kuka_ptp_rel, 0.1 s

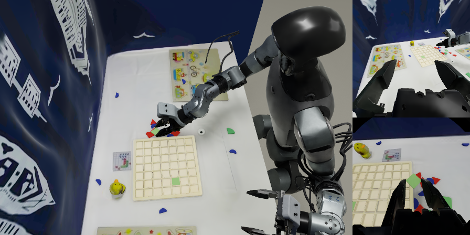R joints -51 -11 28 10 59 38 -45, 385 -26 50, 78 9 -62, 5 -100 -9, 32. L joints 11 18 79 -40 -24 49 -82, 154 290 183, 91 -32 -24, -33 -94 2, 82. Camera 334 471 854, -1 -56 -83, -100 3 0

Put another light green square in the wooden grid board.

R: PTP_REL {A1 -3.47, A2 1.58, A3 4.53, A4 5.03, A5 -0.32, A6 -1.97, A7 5.99}
R: GRIP(27.7)
